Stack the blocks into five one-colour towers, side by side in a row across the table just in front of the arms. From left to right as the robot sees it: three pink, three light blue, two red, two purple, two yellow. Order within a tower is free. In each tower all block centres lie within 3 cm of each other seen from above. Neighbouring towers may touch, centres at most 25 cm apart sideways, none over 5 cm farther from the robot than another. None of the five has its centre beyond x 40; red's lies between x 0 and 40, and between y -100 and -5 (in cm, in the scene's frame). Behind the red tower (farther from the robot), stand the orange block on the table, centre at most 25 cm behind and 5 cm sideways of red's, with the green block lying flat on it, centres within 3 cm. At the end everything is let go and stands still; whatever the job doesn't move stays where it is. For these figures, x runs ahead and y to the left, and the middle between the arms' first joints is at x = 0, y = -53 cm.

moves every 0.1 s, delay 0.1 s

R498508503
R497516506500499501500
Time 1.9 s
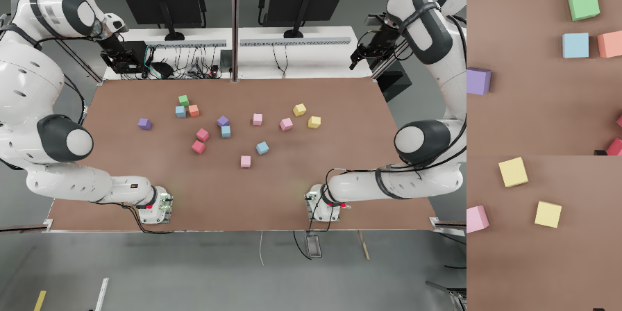C570 R645634397501600493600499504085e640592288 L376646404503600500600497506086e376593286

R494529511501497501500 L504507502500504501500
R491539515501496501500 L508514505500507503500
R489545516501495501500 L515526509500513503500
R487547515501495501500 L519535512500518503500
R487546515502495501500 L521540514500521503500
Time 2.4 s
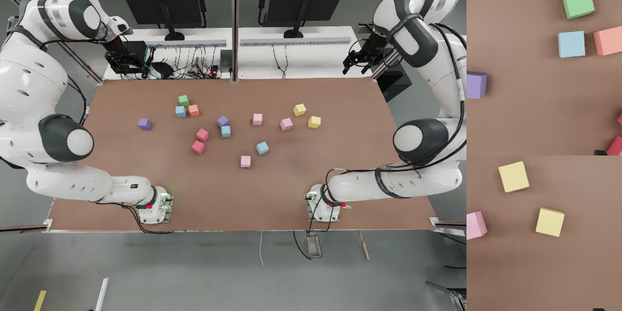C570 R644646402501600493600499506085e640592289 L379650405502600499600498499086e376594287

R487545515502495501500 L520542514501522502500
R488544514502495501500 L519541514501522502500
R488544514502495501500 L519540513501522502500
R488544514502495501500 L519539513501522502500
R488544515502495501500 L520539513501521502500
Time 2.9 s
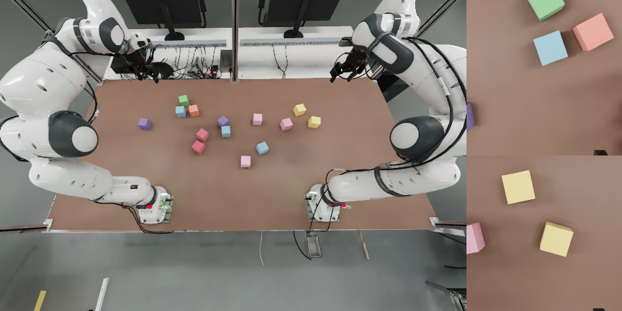C570 R641663408502600495599499511085e639593292 L388666410502600499596497473086e377595292

R488544515501495501500 L519540513501521503500
R488544515501495501500 L519540513501521503500
R488544516502495501500 L519540514501521503500
R488544516502495501500 L518540514501521502500
R488544515502495501500 L518540514501521502500
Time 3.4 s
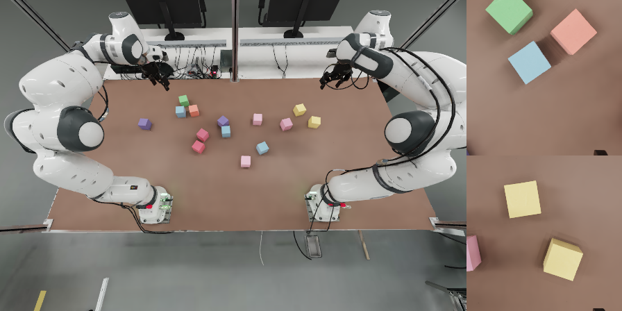C570 R637680414502600496599499516085e639595298 L397682415502600498587497450086e379597298

R488544515501495501500 L517541514501521502500
R488544515501495501500 L517541514501521502500
R488544516502495501500 L518541514501521502500
R488544516502495501500 L518541514502520502500
R488544516502495501500 L518541514502520502500
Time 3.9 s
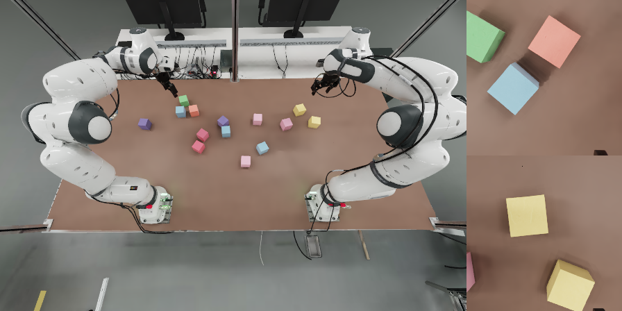C570 R634697419502600497598499521085e638598306 L404698419502600498571497430086e380601306

R489544515502495501500 L518541514501520502500
R489544516501495501500 L518541514501520502500
R489544515501495501500 L518541515501520502500
R489544516501495501500 L519540516502520502500
R489543517502496501500 L519539517502519502500
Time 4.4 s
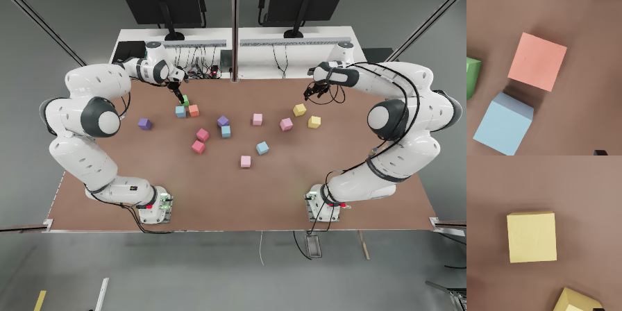C570 R631715424501600498597499526085e637603315 L411714423501600498553498415086e382606314

R489539517502496501500 L518536518501518502500
R491530515502497501500 L514527516501514502500
R492521513501497501500 L512522516501512501500
R494513512501497501500 L509517515502511501500
R494509512 L508514514502510501500
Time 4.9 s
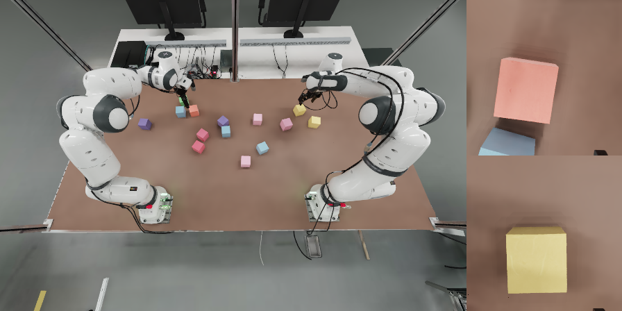C570 R629729427501600498596499529085e636608322 L417727425501600498537498407086e384612322

R494507512 L507512513502508502500
R494505511 L506509511501507502500
R494505510 L506508511501506502500
R495504509 L505507511501506501500
R495505509 L505507510502506501500
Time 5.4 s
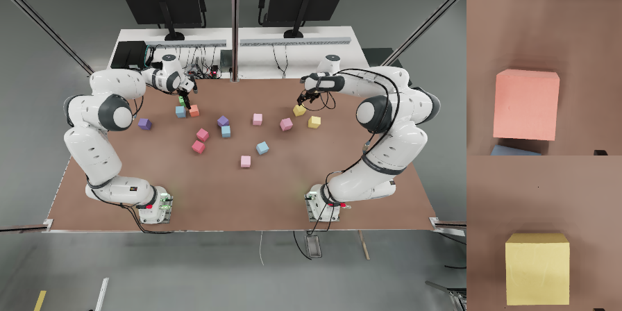C570 R628732428501600498595500530085e636610324 L419732427500600498531498405086e384615325

R495505509 L505507510502506501500
R495504509502498501500 L504507509502506501500
R495502509 L503504509501505501500
R495501508 L502502508501503501500
R496499507 L502499508501503502500
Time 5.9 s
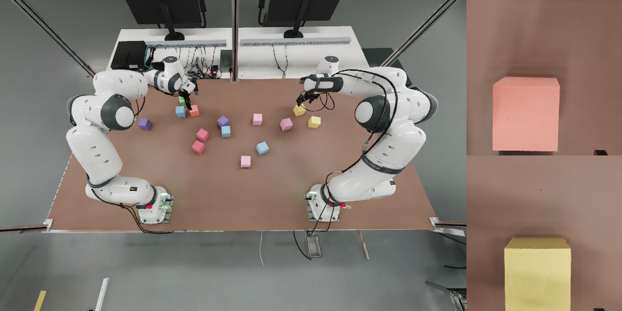C570 R628734429501600499595500530085e635610325 L420735428501600498527498404086e385616326

R496499506 L501499508501502502500
R496499506 L501498507501502502500
R496499506 L501499506
R496499506 L501499506
R496499506 L501499506
R496499506 L501499506
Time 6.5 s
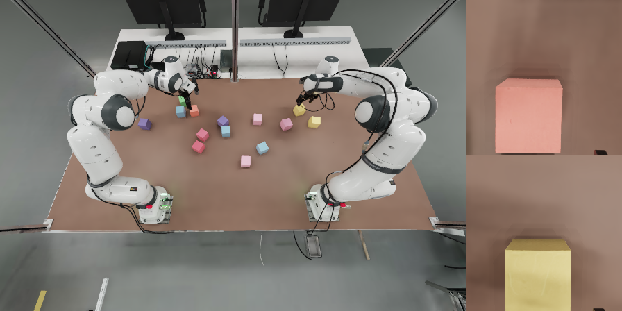C570 R628734429501600500595499531085e635611325 L421735428501600498526498403086e385617327

R497499504 L500499505
R498500503 L500499505
R498500502 L500499504
L500499504
L500499503
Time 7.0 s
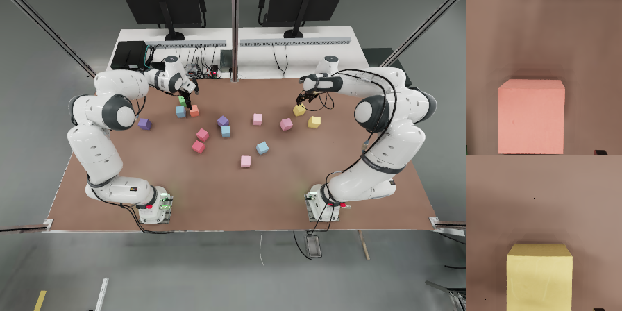C570 R627734431501600500595499532085e635611326 L421735429500600499525499403086e385617327

L500499502
hold
hold
hold
hold
hold
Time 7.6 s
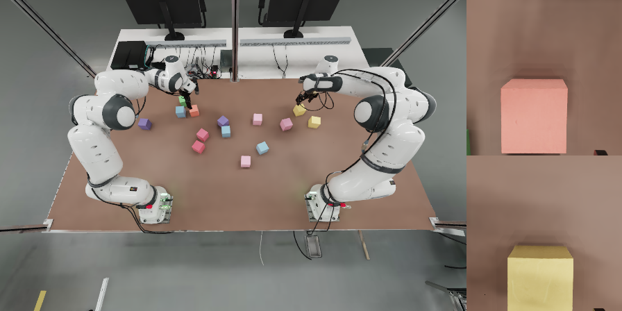C570 R627734431500600500595500532085e635611326 L421734430499600499525499403086e385617327

hold
hold
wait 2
R502510503499501500500 L505511503
R502521506499502500500 L509521506500501500500
R503533507 L510533507
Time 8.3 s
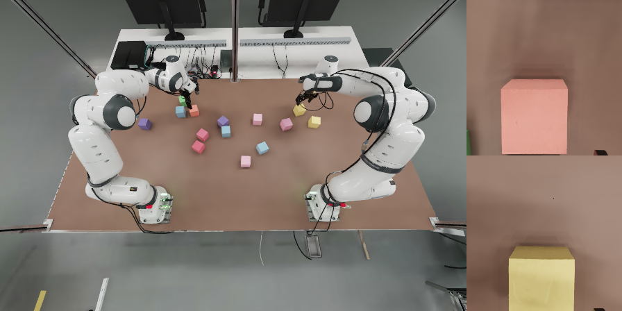C570 R626734431500600500595500531085e635612327 L421735430499600499524499403086e385618328

R503542508500503499500 L510542508
R503545508 L507545508
R503545506 L503545507
R503535505 L501536507
R503527504 L499527506
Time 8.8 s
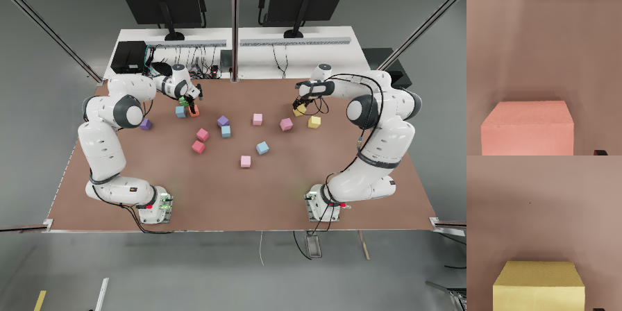C570 R626749432500600499595501531085e635618333 L424750430499600497523497403086e387625334

R503514504501503499460 L499514506503499500460
R503504503501502499460 L499505506503499500460
R503499503501502499460 L500499505503499500460
R502497502501502499460 L499497504502499500460
R502498501501502499460 L499497504502499500460
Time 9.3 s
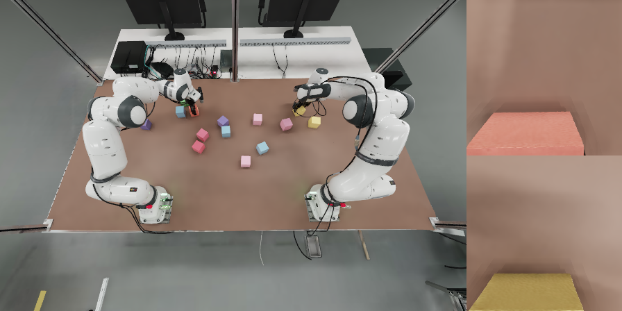C570 R627755433500600499595501531054e635622336 L424756431499600497523498403057e387629336

R503498500501502499460 L499498503502499500460
R503498500501502499460 L499499503502499500460
R503498500 L499499502502499500460
R503498500 L499499502
R503498500 L498499502
R502498500 L499499502
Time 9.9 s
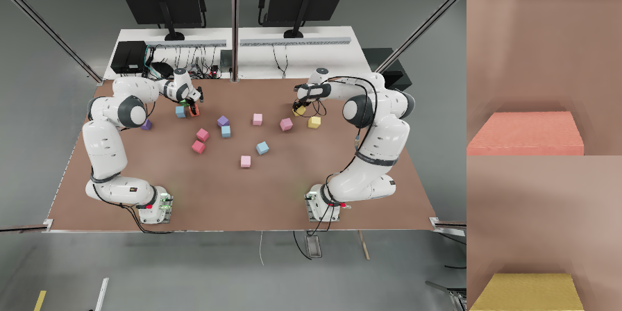C570 R627755433500600499595501531054e635622336 L424756431499600498523498403056e387629336

R502499499 L499499502
R501492498 L498492502
R500485498 L498485502
R500464498 L498464502
R500444497 L498444500
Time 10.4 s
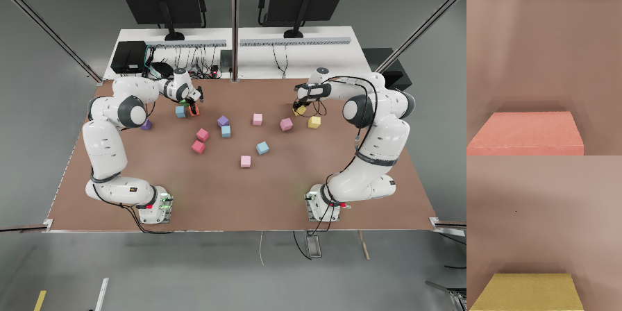C570 R627754434500600500596500529054e635621335 L424755432500600498523499403056e387628335

R501427494 L498426497
R501417492 L499416494
R501438490 L499436492
R501462490 L499462491
R502486490 L500486490499498497490
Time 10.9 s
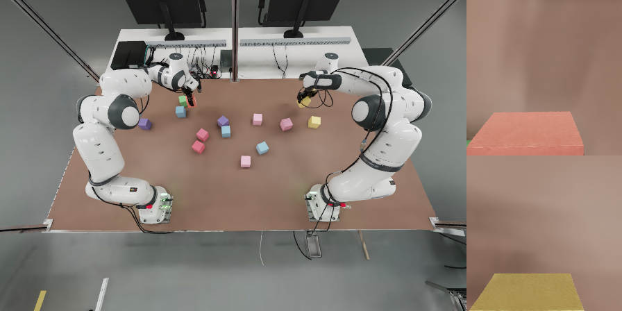C570 R627731436500600502596500530054e635613328 L423732434497600501522501402056e387620330

R502501490 L501500490498498497490
R502504490 L501504490498498497490
R502503491 L502502491498498496490
R501502492 L502501492499498496490
R501502492 L502500493499498496490
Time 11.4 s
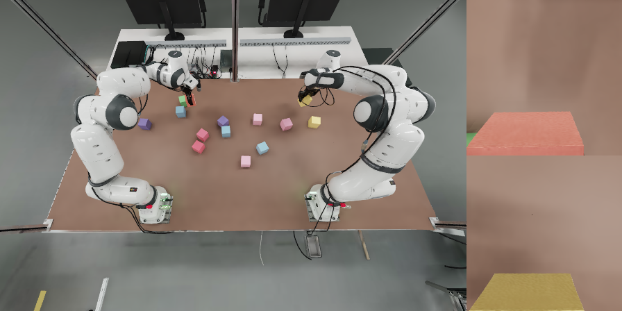C570 R627729435500600502596500530054e635611326 L423730434496600500522501402056e386619328

R501502492 L502500493499498496490
R501502492 L502500493499498496490
R501502492 L502500493499498496490
R502502492 L502500493499498496490
R501502493 L501500494499499497490
R501500495 L500499495
R501499496 L501497497
R501499497 L501496498
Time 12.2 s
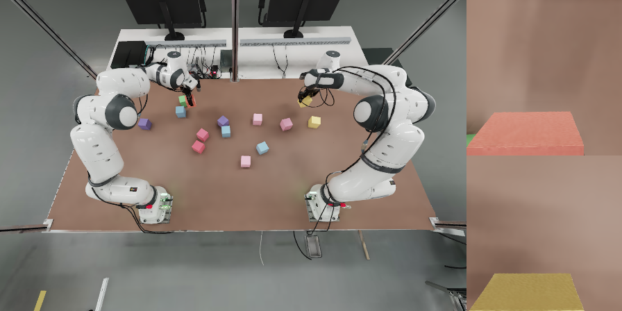C570 R627729434500600500596500529054e635611326 L423731432498600499524499403056e386619328

R501499497 L501496498
R501499497 L501496498
R501499497 L501496498
R501499497 L501496498
R501499497 L501496498
R501499498 L500496498
R502499498 L499496498
R502499498 L499497499
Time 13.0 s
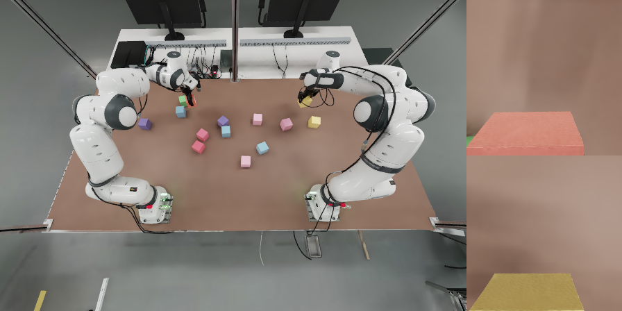C570 R627730434500600500596500529054e635611326 L424730432499600499524499403056e386618328

R502498498
R501498498
R501498498
R501498498 L501502500
R501498498 L501502501
R501498498
R502498498
R502498498
R502498499
R501498499
R501498499
R497496491 L507500497
R494495484500501500490 L515498493
R488492471500502500490 L526496485500501500490
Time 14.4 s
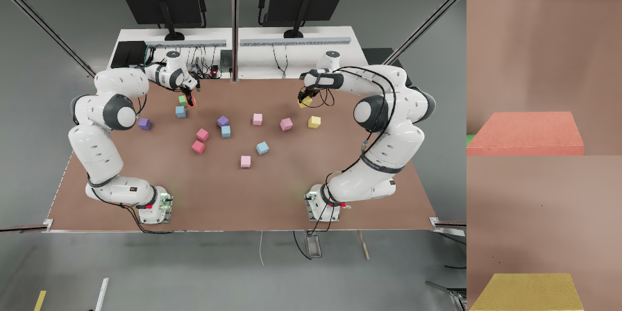C570 R627730433500600500596500529054e635611325 L424730431500600499523499403056e386617327

R484490462501503500490 L535493479
R480488456501503500490 L540491475500501501490
R479487454502503500490 L541489472
R479488454502502500490 L540489472501501502490
R480489455503502500490 L538489472
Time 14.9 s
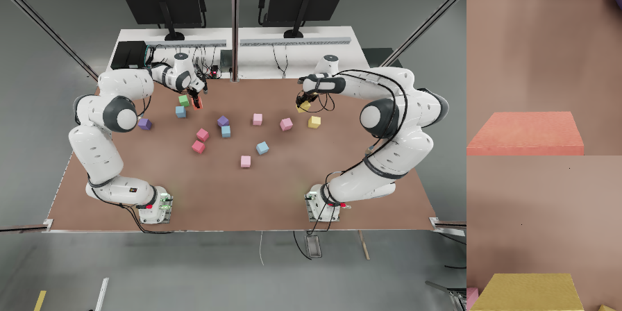C570 R620727419500600497597501525054e634604317 L438728425501600499519498402056e389616325

R480490455503502500490 L536490472501501502490
R480491456503503500490 L535491473
R480491456503503500490 L535492473501500502490
R480491457503503500490 L536493474501500503490
R480492457503502500490 L536494474501500503490
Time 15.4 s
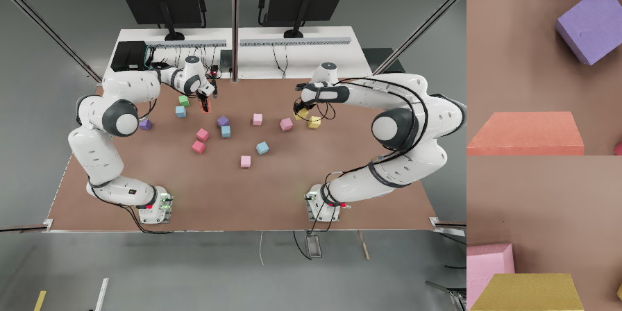C570 R613725402500600497598501521054e633598304 L454725415502600498516498401056e394614322

R479493457503502500490 L536495474501501503490
R479494457504502500490 L535497474501501503490
R479494458504502500490 L534497475501501504490
R479495458504503500490 L534499476502501504490
R479495458504503500490 L534500477502501504490
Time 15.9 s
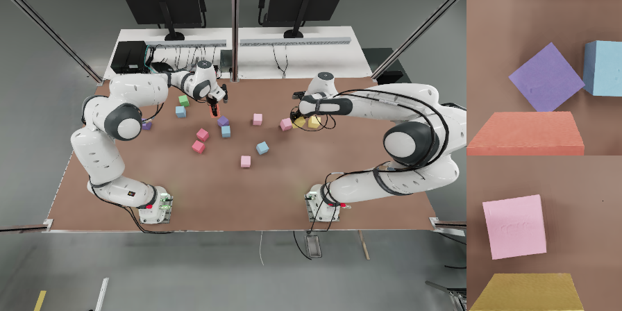C570 R605724385501600497599500517054e633593292 L471724405503600498512498401056e398613319

R478496459504503500490 L534502478502501504490
R478497459504502501490 L534504479502501504490
R478498459504502501490 L535506481502501505490
R477498459503503502490 L536509482502501505490
R476499459503503502490 L538511483502501504490
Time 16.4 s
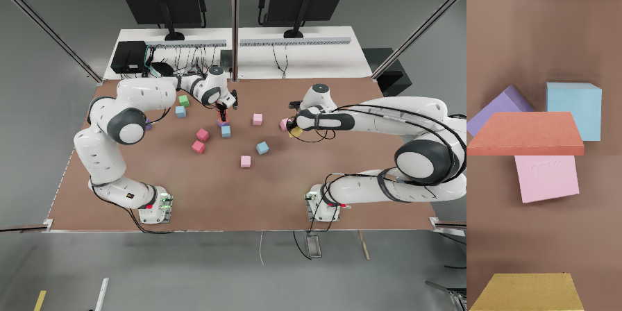C570 R598725369502600497599498514054e634591280 L485724394503600498509497400056e403613317

R475499460503504503490 L540511485502501504490
R475501460503504503490 L541512487502501504490
R475501460503504503490 L542513488502500504490
R475502460504503503490 L542514487502500504490
R475502460504503503490 L542514487502501504490
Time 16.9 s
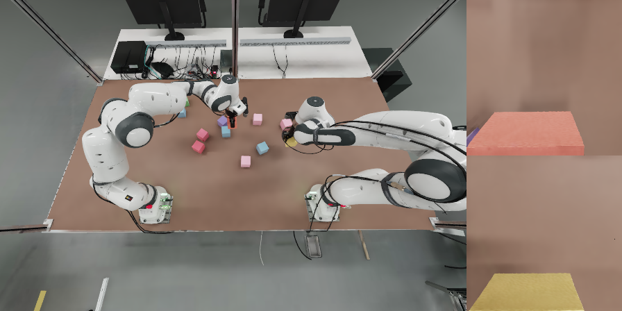C570 R591727352503600497599498510054e635591271 L500727385503600498505497400056e410617317

R475503460504503503490 L542515487502501504490
R475503460503504502490 L542516487502501504490
R475505462503504502490 L540521489503500504490
R475507463503504503490 L537526490503500504490
R478516470504503503490 L528537496503500503490
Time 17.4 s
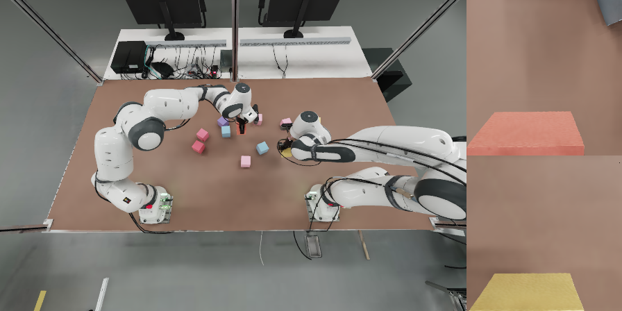C570 R583731335503600497600497506054e636591264 L515732376502600497502497400056e418623318

R481525476503502503490 L519545502503499503490
R487532486503501503490 L511549508503498503490
R489536493501501503490 L506547512503498503490
R489535498 L505540513504498503490
R488533501 L505529512504498502490
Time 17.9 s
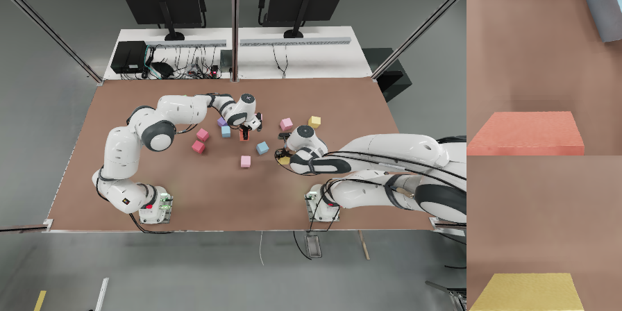C570 R581740327502600501600498504054e634591265 L520746372501600495501495400056e423631320

R488528504 L506520511505499502490
R489524506 L505514510505499502490
R489519507 L504511510505499503490
R488514507 L504509510505499503490
R487512507 L504510510505499503490
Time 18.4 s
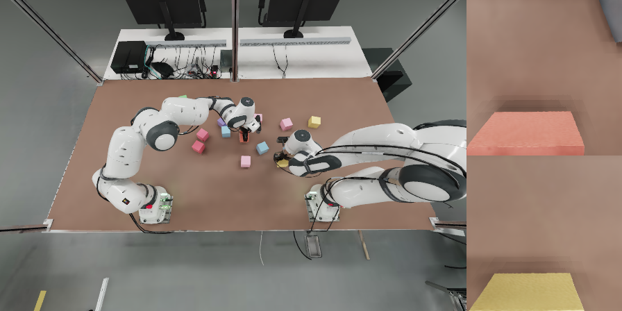C570 R581749326502600499600498503054e628592275 L520752373502600495501495400056e424634322

R487511507 L504511510505499503490
R486511507 L504512510505498503490
R486512507 L504512510505498502490
R486509507 L504511510505498502490
R486507507 L504509510505499503490
